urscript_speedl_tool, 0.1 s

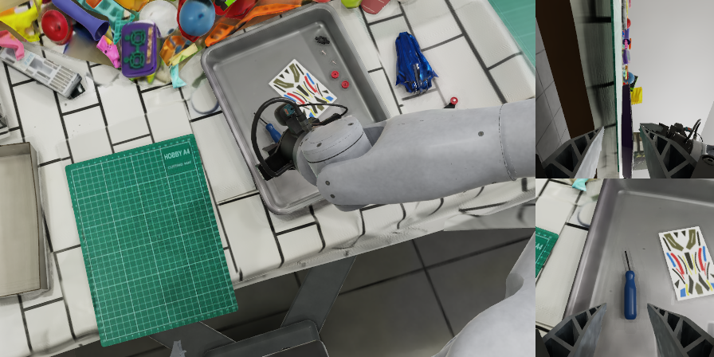R 25 1033 306, -27 88 39, 83 0 56, 35. L -133 1097 -9, 1 1 100, 1 -100 1, 32. Camera 1105, 0 97 23, 100 0 0

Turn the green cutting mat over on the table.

speedl(in_tool([0.000, 0.004, -0.001, 0.00, 0.00, 0.00]), a=5) # right
rq_move(139) # right
speedl(in_tool([0.000, 0.000, 0.000, 0.00, 0.00, 0.00]), a=5) # left
rq_move(153) # left
